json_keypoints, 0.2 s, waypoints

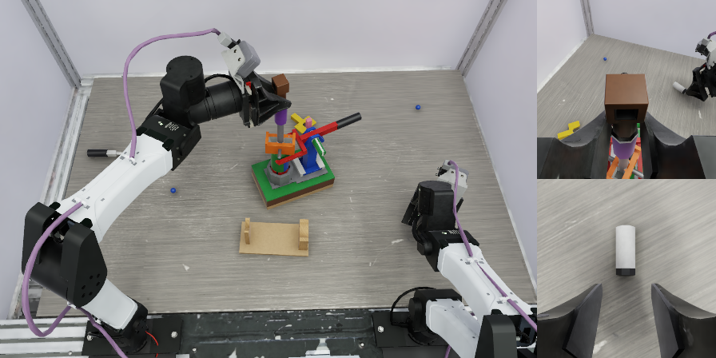R 247 -356 50, 69 -37 -63, -47 -89 1, 45. L 362 -19 343, 34 -94 -2, -94 -34 -1, 25. Camera -182 16 959, 51 -1 -86, -3 -100 -1
{"right": {"points": [165.1, -312.2, 125.5, 262.7, -327.1, 49.8, 232.2, -385.0, 50.2]}, "left": {"points": [321.0, 94.1, 346.4, 341.4, -26.2, 343.3, 383.2, -10.9, 343.6]}}

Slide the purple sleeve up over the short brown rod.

{"right": {"points": [165.1, -312.2, 125.5, 262.8, -326.9, 49.8, 232.1, -385.1, 50.2]}, "left": {"points": [313.5, 91.4, 346.7, 355.3, -21.9, 343.3, 380.8, -8.9, 343.3]}}
